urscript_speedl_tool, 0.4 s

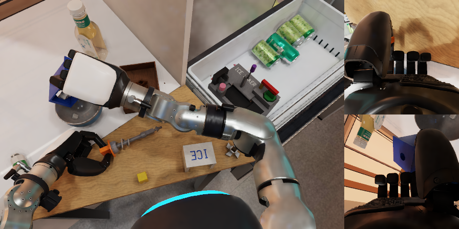R -222 464 282, -74 67 11, -67 -74 -5, 53, tips -66 65 189, -70 136 195, -56 85 122, -74 95 117, -93 101 109. L -166 591 160, 78 58 25, 38 -13 -91, 12, tips -24 -81 192, -25 -114 197, -29 -83 134, -49 -88 131, -70 -93 128. Camera 630, 0 91 41, 100 0 0

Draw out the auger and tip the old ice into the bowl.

speedl(in_tool([0.024, -0.037, -0.097, 0.09, 0.54, 0.78]), a=5) # right
rq_move(157) # right
set_thumb([0.000, 0.000, 0.000]) # right
set_index([0.000, 0.000, 0.000]) # right
set_middle([0.000, 0.000, 0.000]) # right
set_ring([0.000, 0.000, 0.000]) # right
set_little([0.000, 0.000, 0.000]) # right
speedl(in_tool([0.000, 0.000, 0.000, 0.00, 0.00, 0.00]), a=5) # left
rq_move(255) # left
set_thumb([0.000, 0.000, 0.000]) # left
set_index([0.000, 0.000, 0.000]) # left
set_middle([0.000, 0.000, 0.000]) # left
set_ring([0.000, 0.000, 0.000]) # left
set_little([0.000, 0.000, 0.000]) # left
